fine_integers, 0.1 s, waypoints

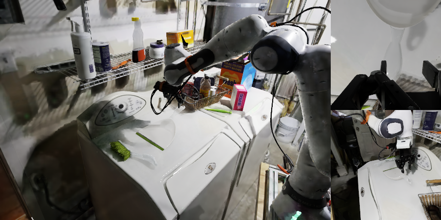R 623 -270 137, 0 -20 -98, 99 -11 2, 54. Camera 255 665 673, 36 -79 -50, -90 -43 4
62261,-26986,13747,22282,19873,-2029,5418

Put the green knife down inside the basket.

59051,-29869,14503,20365,21847,-2588,4974
